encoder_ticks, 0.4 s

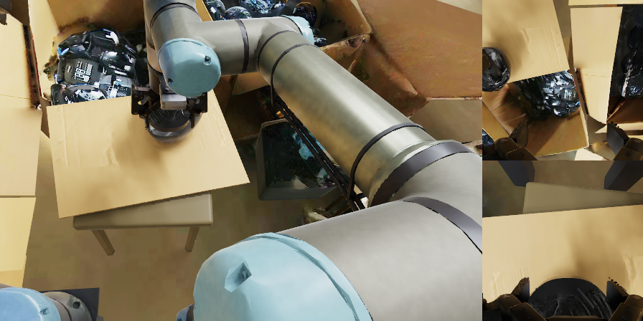R joints 102 -90 114 -107 -90 8, 384 1 356, -14 -1 -99, -8 100 0, 86. L joints 72 -126 112 -104 -83 -14, 377 267 621, 47 -2 -88, 3 100 -1, 87. Camera -26 11 1000, 44 -21 -87, -8 -98 20
3208,1028,3343,836,1029,2136,86,2862,614,3318,870,1101,1883,87

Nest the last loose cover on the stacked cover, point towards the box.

3196,1048,3331,826,1030,2139,76,2862,614,3318,870,1101,1883,87
